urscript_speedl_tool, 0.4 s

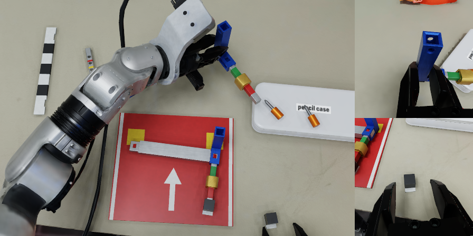R 159 646 55, -12 49 86, 99 0 14, 43. L 66 570 339, 78 40 49, 54 -2 -84, 16. Camera 689, 0 94 35, 100 0 0

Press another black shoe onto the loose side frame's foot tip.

speedl(in_tool([-0.009, -0.002, 0.015, 0.00, 0.00, 0.00]), a=5) # right
rq_move(124) # right
speedl(in_tool([0.000, 0.000, 0.000, 0.00, 0.00, 0.00]), a=5) # left
rq_move(255) # left
